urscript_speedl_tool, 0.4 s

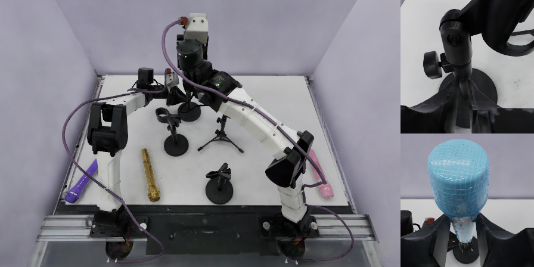R -30 444 570, -6 9 99, 100 7 5, 33. L -72 744 636, 95 25 19, 19 3 -98, 14. Camera 858, 0 86 52, 100 0 0

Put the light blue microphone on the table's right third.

speedl(in_tool([0.029, 0.004, -0.006, 0.01, 0.07, 0.09]), a=5) # right
rq_move(255) # right
speedl(in_tool([0.002, 0.001, -0.002, 0.00, 0.00, 0.00]), a=5) # left
rq_move(255) # left
